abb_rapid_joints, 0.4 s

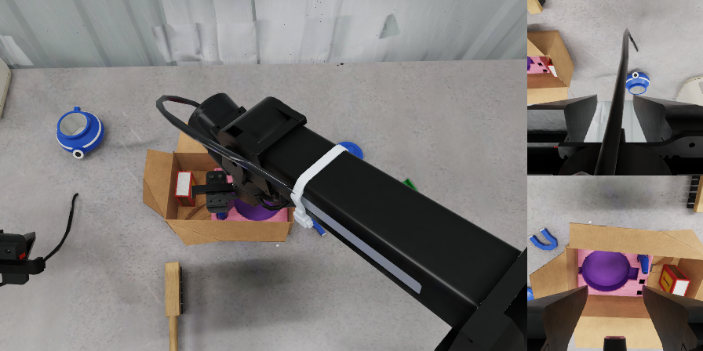R joints 35 112 92 -62 4 37, 332 -35 181, 11 3 -99, 4 100 3, 59. L joints 16 63 52 -43 16 22, 292 289 251, 57 -11 -82, 19 98 0, 43. Camera 139 -20 740, 38 -6 -92, -12 -99 1
T_ROB_R: MoveAbsJ [35.5,112.0,91.5,-62.3,4.1,36.8], vmax, fine, tool0;
T_ROB_R: g_MoveTo 59.1;
T_ROB_L: MoveAbsJ [16.3,63.4,51.7,-43.3,15.9,22.0], vmax, fine, tool0;
T_ROB_L: g_MoveTo 42.7;

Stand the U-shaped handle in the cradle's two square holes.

T_ROB_R: MoveAbsJ [20.5,80.0,50.4,-34.9,0.1,1.4], vmax, fine, tool0;
T_ROB_R: g_MoveTo 62.4;
T_ROB_L: g_MoveTo 43.4;
